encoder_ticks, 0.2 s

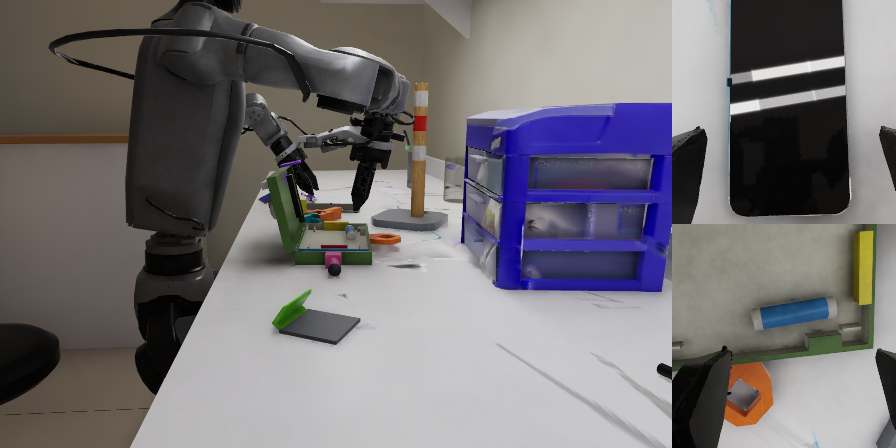R joints -82 -32 67 11 1 -15 83, 239 5 76, -21 17 -96, 26 96 11, 67. L joints 27 57 43 -28 -39 64 -33, 193 316 49, 57 -14 -81, -22 -97 1, 79. Camera 85 -795 208, 14 97 -21, 99 -14 0
1119,1689,2816,2172,2058,1872,2992,67,2352,2701,2535,1727,1607,2773,1675,79

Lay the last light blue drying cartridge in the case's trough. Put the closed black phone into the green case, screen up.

1081,1743,2856,2251,2069,1807,3021,68,2352,2701,2535,1727,1607,2773,1675,79
